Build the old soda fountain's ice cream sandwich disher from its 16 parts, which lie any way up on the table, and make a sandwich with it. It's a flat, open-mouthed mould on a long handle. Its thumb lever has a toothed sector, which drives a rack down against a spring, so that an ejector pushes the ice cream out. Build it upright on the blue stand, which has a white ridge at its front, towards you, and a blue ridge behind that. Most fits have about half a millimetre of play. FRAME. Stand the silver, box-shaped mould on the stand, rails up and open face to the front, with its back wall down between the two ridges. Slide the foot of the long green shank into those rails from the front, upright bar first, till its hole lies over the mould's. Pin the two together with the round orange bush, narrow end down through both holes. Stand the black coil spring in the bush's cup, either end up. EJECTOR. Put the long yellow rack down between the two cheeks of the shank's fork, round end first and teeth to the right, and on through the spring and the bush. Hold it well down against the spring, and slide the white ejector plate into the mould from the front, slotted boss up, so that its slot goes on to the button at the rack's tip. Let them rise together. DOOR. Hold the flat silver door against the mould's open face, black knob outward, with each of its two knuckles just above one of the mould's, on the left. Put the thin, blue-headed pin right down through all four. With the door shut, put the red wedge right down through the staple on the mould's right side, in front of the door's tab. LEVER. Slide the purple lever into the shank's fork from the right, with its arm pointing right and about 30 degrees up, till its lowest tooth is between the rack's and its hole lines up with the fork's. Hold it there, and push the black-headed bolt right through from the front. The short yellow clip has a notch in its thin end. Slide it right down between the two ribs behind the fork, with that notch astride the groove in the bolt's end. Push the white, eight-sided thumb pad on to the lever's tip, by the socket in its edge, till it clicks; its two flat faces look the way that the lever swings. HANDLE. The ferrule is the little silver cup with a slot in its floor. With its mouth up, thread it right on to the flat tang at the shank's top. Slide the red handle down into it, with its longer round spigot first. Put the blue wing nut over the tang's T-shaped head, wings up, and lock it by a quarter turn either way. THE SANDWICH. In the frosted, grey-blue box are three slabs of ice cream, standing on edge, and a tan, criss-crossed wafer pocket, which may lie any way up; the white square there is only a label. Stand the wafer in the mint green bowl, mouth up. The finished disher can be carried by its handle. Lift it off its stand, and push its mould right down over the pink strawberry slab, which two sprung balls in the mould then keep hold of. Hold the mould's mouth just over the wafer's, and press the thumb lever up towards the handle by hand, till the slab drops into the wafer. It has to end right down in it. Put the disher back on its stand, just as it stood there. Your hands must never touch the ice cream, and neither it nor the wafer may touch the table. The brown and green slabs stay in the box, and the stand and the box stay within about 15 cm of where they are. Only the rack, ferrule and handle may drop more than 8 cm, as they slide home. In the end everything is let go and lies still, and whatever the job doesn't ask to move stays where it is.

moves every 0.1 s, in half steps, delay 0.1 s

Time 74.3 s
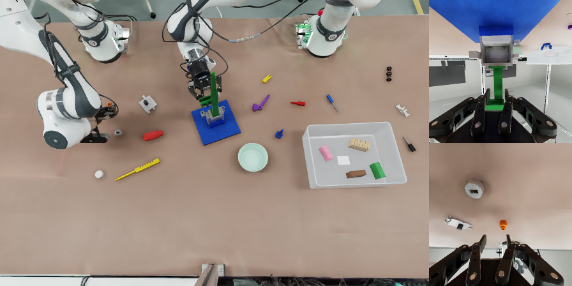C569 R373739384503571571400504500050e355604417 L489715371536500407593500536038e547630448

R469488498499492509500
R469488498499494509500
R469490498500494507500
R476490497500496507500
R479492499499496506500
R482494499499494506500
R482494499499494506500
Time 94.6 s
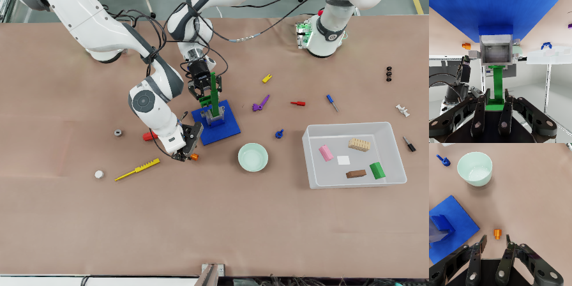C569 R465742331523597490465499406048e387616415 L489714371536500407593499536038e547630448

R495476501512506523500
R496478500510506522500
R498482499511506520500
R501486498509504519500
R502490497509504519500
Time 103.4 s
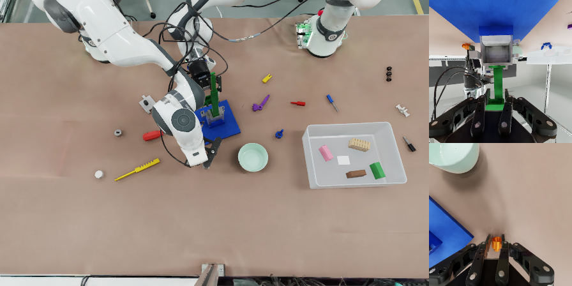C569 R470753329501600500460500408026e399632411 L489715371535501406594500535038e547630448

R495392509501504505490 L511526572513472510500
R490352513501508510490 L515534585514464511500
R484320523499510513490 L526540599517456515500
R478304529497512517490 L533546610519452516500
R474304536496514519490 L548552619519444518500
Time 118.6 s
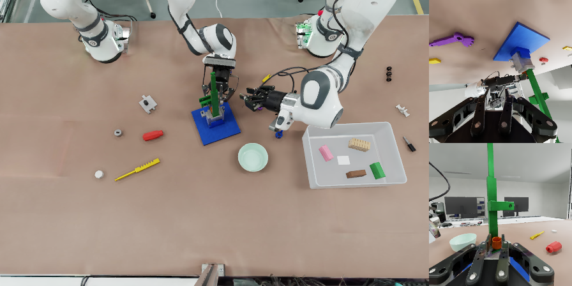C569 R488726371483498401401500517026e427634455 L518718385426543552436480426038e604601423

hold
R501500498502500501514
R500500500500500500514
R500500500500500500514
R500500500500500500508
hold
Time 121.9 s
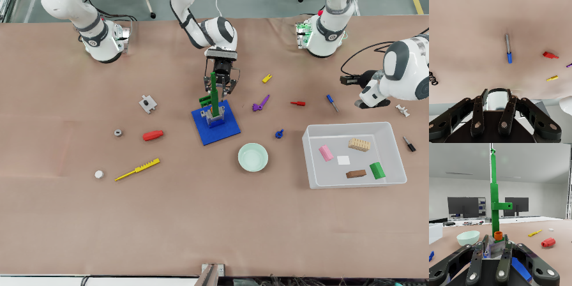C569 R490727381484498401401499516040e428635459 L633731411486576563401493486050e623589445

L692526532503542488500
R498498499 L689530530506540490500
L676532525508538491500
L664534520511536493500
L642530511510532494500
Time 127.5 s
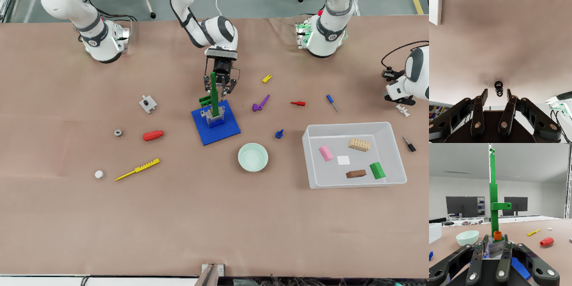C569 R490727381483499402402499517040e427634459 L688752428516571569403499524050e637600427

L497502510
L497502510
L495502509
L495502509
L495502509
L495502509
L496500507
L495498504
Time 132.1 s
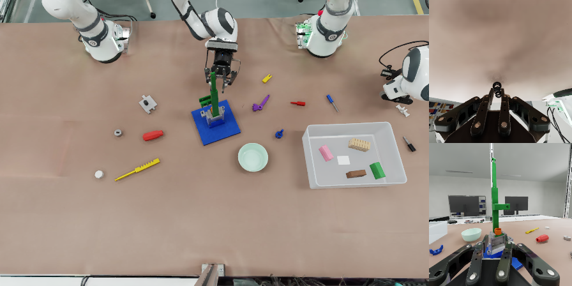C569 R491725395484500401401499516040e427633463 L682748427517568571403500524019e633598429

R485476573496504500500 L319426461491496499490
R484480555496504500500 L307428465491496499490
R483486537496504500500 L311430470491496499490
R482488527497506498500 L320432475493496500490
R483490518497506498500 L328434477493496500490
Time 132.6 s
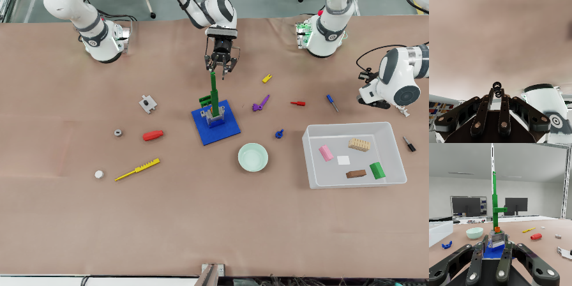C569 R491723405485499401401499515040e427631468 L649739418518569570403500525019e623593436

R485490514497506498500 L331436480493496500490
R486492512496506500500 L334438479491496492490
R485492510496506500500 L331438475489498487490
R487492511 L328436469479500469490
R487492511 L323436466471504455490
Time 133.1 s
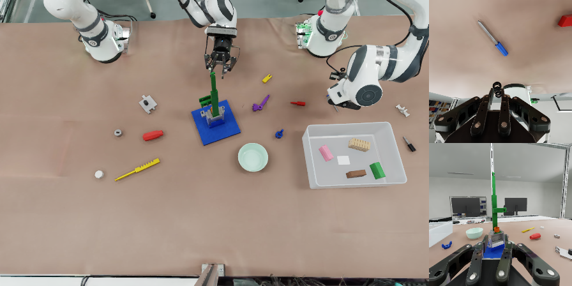C569 R491723406485499401401499515040e427631468 L618732413523570568404506526019e613591442

R487494511 L317438464456506444490
R487494511 L313438467446508438490
R487494511 L316440466435506441490
R487494511 L327444459429508444490
R487494511e500498516 L345454453428508453490
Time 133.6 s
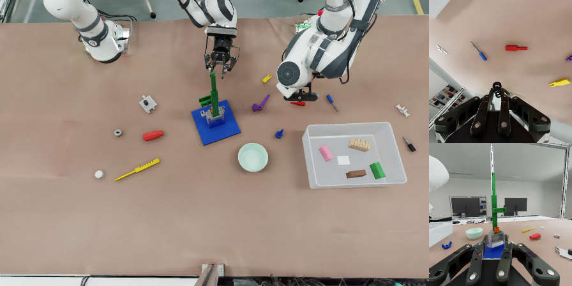C569 R490722406484499401401499516040e427631468 L581724409553574542415548521019e602591445

R492494509e499498518 L356464450432506462490
R497496505 L378474451439504473490
R499494502 L395480454446502482490
R499496497 L408480455450500487490
R499496495 L415476459451500492490
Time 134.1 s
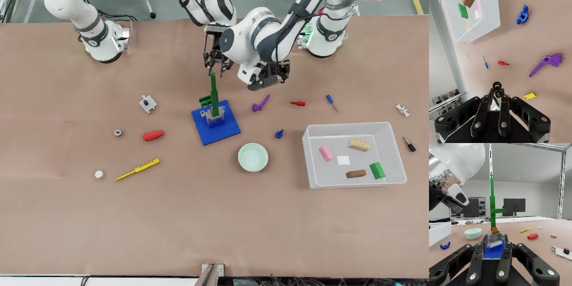C569 R489722408483498401401499517040e427631470 L557721404566574511425566503019e591594444

R499496495 L417474460452502495490
R500496496 L415472464453502498490
R499498497 L415470466455502501490
L417472467457502502490
L418472466458502505490
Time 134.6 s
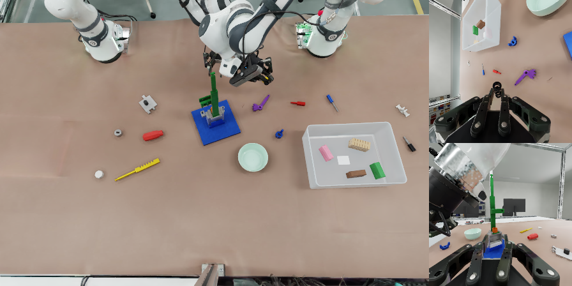C569 R489722407483498401401499517040e427631470 L541721400567574491425565487019e584597443

L420474467456502507490
L418474466457502510490
L417474467458502512490
L414476468459502515490
L413476467459502518490
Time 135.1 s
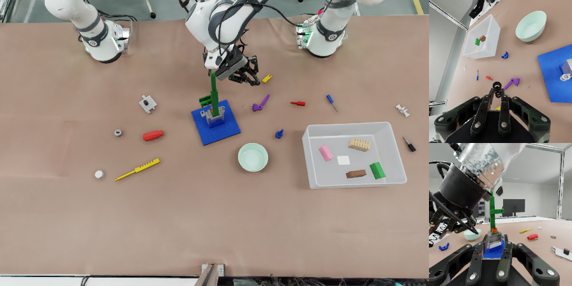C569 R489722407483498402402499518040e427631470 L528720396563573472422557475019e578600443

L411478466460504521490
L409478465462504522490
Re499498509 L403480464461502526490
Re498498511 L398480463462502529490
R504502500 L391480461462502533490
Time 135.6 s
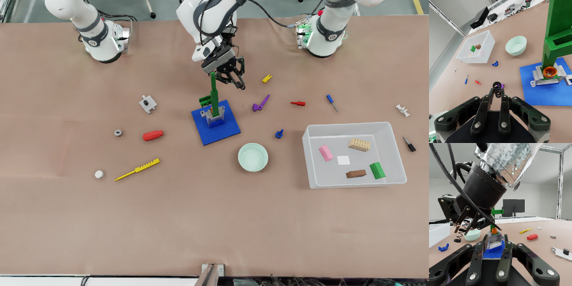C569 R488721407482497402402500518040e427631471 L512720393553572455415541466019e574603444

R504504500 L387480459462504538490
R504506500 L387480459463504539490
R504508498 L390480458467502541490
R504508498 L401480460470502538490
R504508498 L410478459474502536490
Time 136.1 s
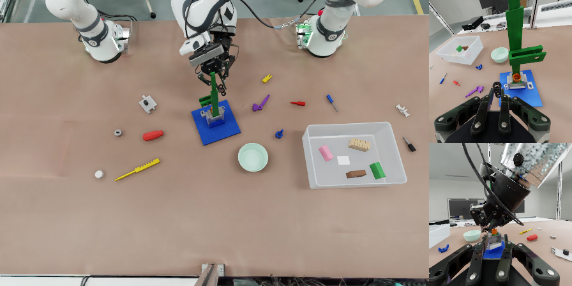C569 R489721407482497402402500518040e427631472 L494721388536572440408515463019e569606444

R504506498 L432476458481500528490
R503504499 L450474459485500521490
L468472460488500516490
L477470463490500513490
L483470469492500509490
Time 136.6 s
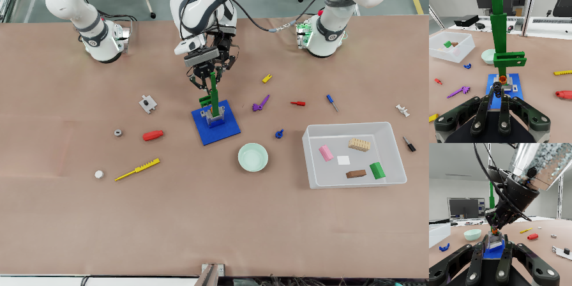C569 R489722407482498402402500518040e427631472 L487722384528571436407504463019e567608443

L485468475492500509490
L484468479493500508490
L483470481493500508490
L485470482493500508490
L485470482493500508490
L485470482493500508490
L485470482493500508490
L485470482493500508490
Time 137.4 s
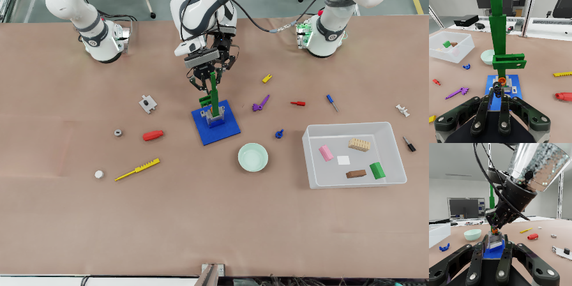C569 R489722407482498402402500518040e427631472 L487722383528571435407503463019e567608443

L488472486494500506490
L494480490497500505490
L500486496
L504490498
L504490498
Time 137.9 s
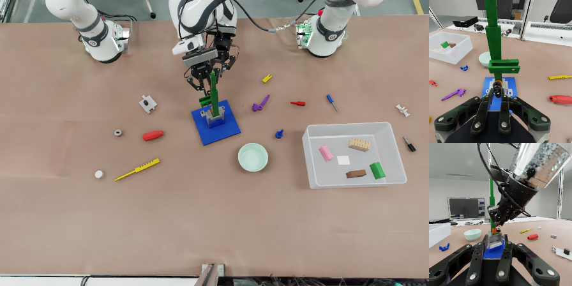C569 R489722407482498402402500518040e427631472 L485720381527570434407500463019e567608443

L504490498
L504492500
L504492500
L503492502
L503492502
L503492502
L503492502
L505492503
L505494503
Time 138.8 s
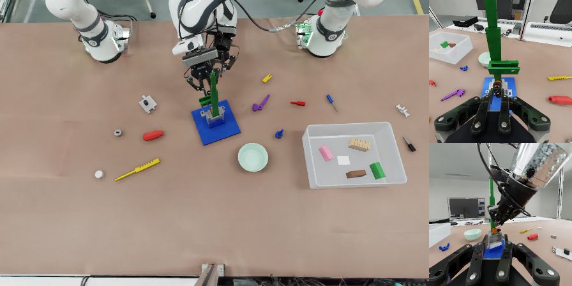C569 R489722407482498402402500518040e427631472 L485719380526570434407499463019e568608443

L506498501
L508500502
L508502502
L507502504
L509502501
L510502499
L511502493
L513502489
L513502487
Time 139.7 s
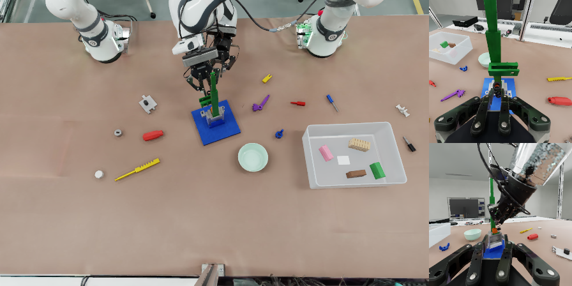C569 R489722407482498402402500518040e427631472 L485718379526570434407499463019e568607443

L514502485
L515502483
L515502483
L516502481
L516502481500502496490
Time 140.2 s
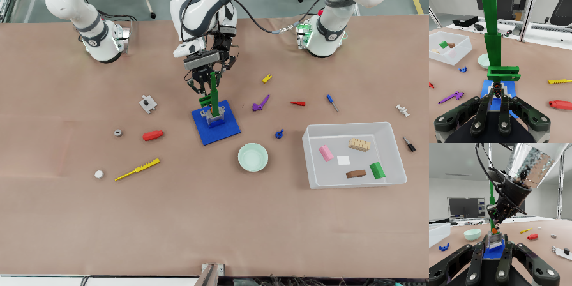C569 R489722407482498402402500518040e427631472 L486719376526570434408498462019e569607441

L516502481
L515502483
L514502485
L513502487500504496490
L511502490500504496490
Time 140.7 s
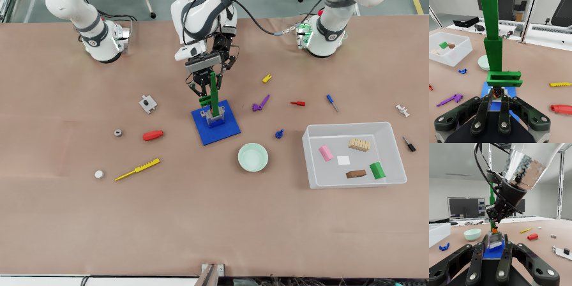C569 R489722407482498402402500518040e427631472 L487719373526570434408498461019e569607441

L509502493500504496490
L508502495500504496490
L506502497500504496490
L506502497500504496490
L508504498502504497490
L508504498502504497490
L508502498502504497490
L508502498501504494490
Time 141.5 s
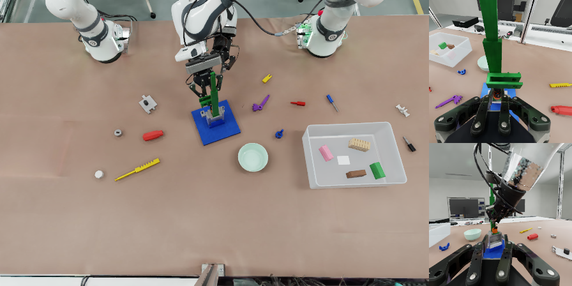C569 R489722407482498402402500518040e427631472 L488719373526570433408498462019e569607440

L508502498501504494490
L508502498501502494490
L508502498
L508502498
L508502498
L508502498
L508502498
L506502501
L502500504
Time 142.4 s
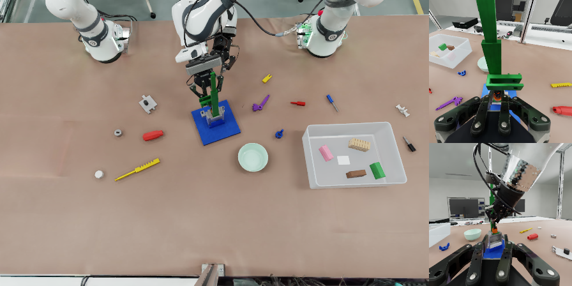C569 R489722407482498402402500518040e427631472 L488719371527570433407500462019e569607440

L501500505
L499500506
L501500505
L501500505
L501500505
L500500504
L501500503
hold
hold
hold
L501502503
L501502503
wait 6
L501502503
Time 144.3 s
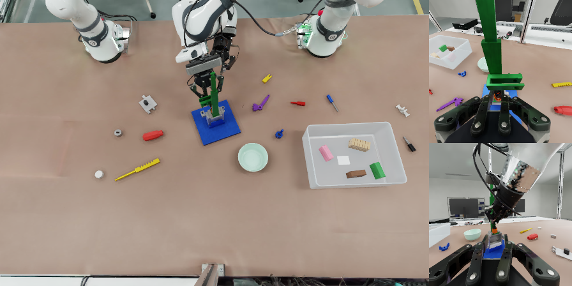C569 R489722407482498402402500518040e427631472 L489719372527569433407500463019e569608441

L500504504
L500504504
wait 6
L498504499
L498504499
L498506499
L498506499
L498506499
L498504499
L496504500
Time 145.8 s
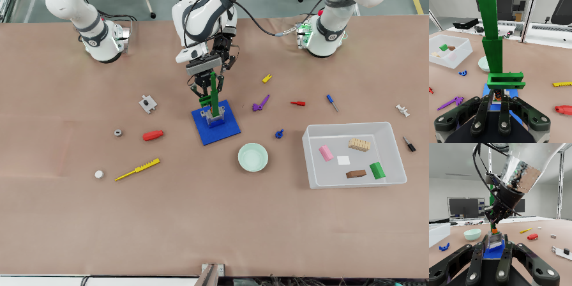C569 R489722407482498402402500518040e427631472 L489720372528570434407501462019e569608441

L496502500
L496502500
L497502498
L497502498
L497502498
L497502498
L496502500
L496502500
L496502500
L497500498
L497502498
L497504498
L497504498
L495506497
L495504497
L495502497
L495502497
L495500497
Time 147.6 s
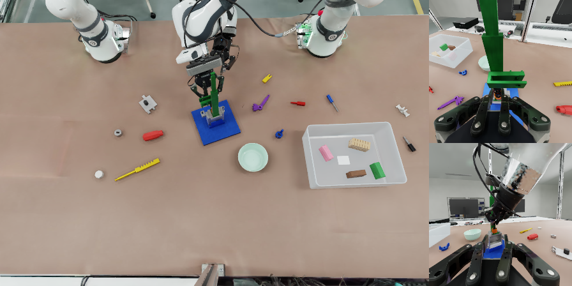C569 R489722407482498402402500518040e427631472 L489721372528570434408501462019e569608440

L495500497
L495500497
L495500497
L495500497
L495500497
L495500497
L495500497
L495500497
L495500497
L495500497
L495502497
L497504498
L498506499
L498508499
L499508497
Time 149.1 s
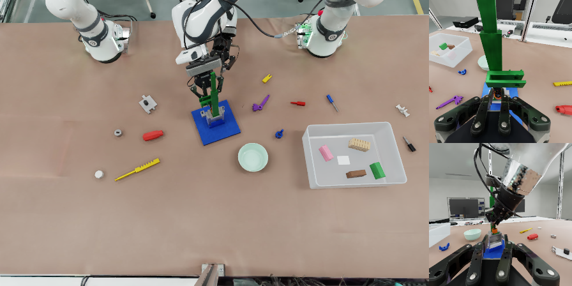C569 R489722407482498402402500518040e427631472 L489722372528570434408501462019e568609440

L499508497
L499506497
L499504497
hold
hold
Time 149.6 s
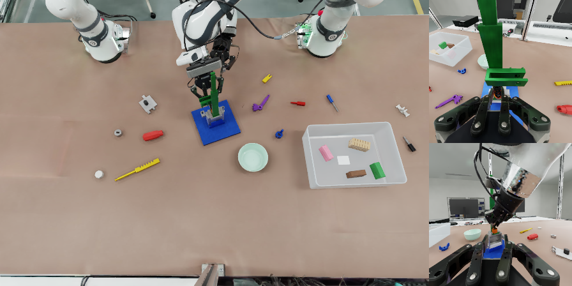C569 R489722407482498402402500518040e427631472 L489723372528570434408501462019e568609440

hold
hold
hold
hold
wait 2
L501500498500502500514
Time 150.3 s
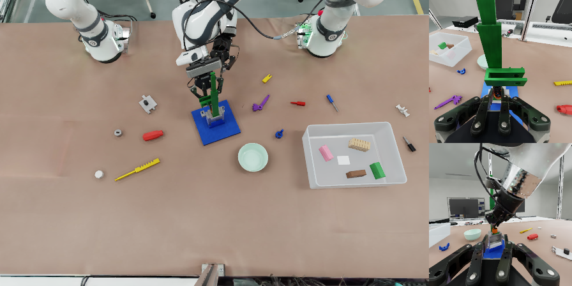C569 R489722407482498402402500518040e427631472 L488723372527570434407501462019e567609440

L500500500500500500514
L500500500500500500514
L500500500500500500509
hold
hold
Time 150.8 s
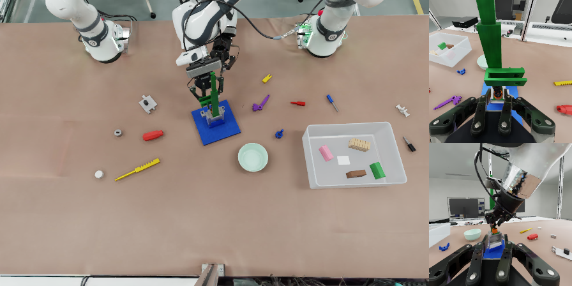C569 R489722407482498402402500518040e426630472 L488723372527569433407500462033e567609440

hold
R491496504 L501496503
R484490507502500501500 L499494506
R462478517504504500500 L496488511
R441466526508506502500 L494482518
R420456534510508503500 L492474521
R403450538512512503500 L494468526
R396448539512512503500 L498466527
R392446538514512504500 L503464527
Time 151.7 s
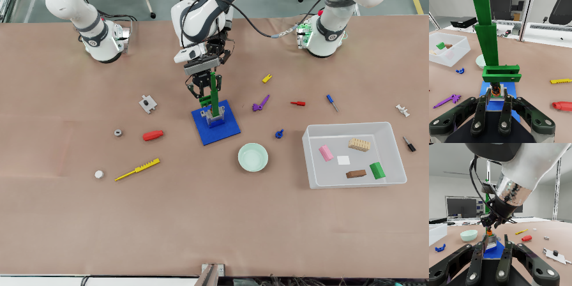C569 R481715413479500402402497521040e422623473 L485722374526569433407499464033e567609441

R390448537514514504500 L507468523
R387448538514514504500 L511472520
R387446538514514504500 L513476517504494498500
R387446538514514504500 L516480516504494498500
R385444537516514505500 L517482515504494498500
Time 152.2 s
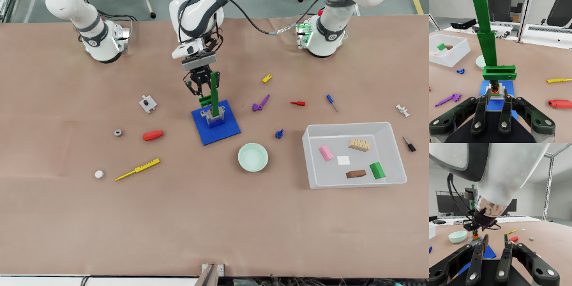C569 R465706420473505404404494527040e411610474 L484719376525569432407499464033e567609442

R385444537516514505500 L517484515504496498500
R385442537518516506500 L517484515505496499500
R385440537518516506500 L517484515505496499500
R385440537519516507500 L516484516505496499500
R385440537519516507500 L516484516505496499500
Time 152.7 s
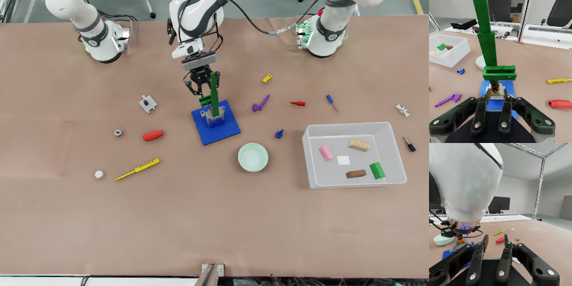C569 R448695427465510407406491534040e398599474 L484719376525569432407499464033e567609442

R386440535520514505500 L516484516505496499500
R387440534520514505500 L516484516505496499500
R385438534523516504500 L516484516505496499500
R379434536525518505500 L517486515504496498500
R368426539527520505500 L516490509
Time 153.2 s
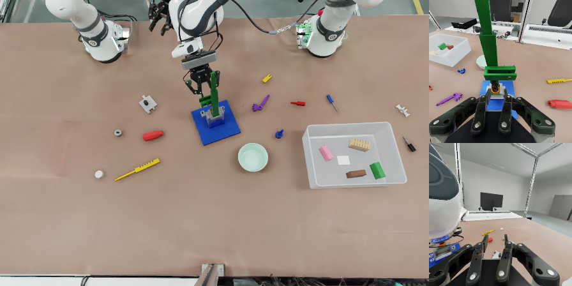C569 R431684433457517412410486541040e378590475 L485718377526569433407499463033e567608442

R357416541531522502500 L515496506
R346408541537524501500 L513502505
R339402540540524498500 L513504505
R337400529545528494505 L513504505
R336402519552530491505 L513504505
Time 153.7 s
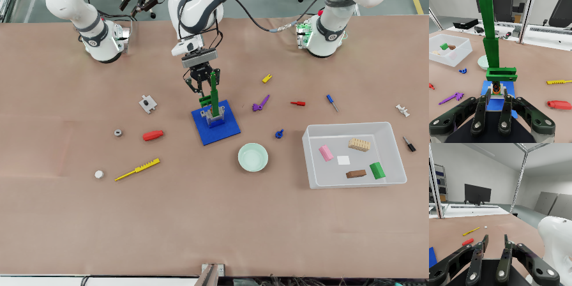C569 R406665439442529424418477553040e350587474 L485717377526569433407499462033e568608443

R342408493561536483506 L511504504
R351416473568540475500 L511504504
R379442433574546465500 L511504504
R408462404576548457500e389550504 L511504504
R455496376570546453500e452524511 L511504504
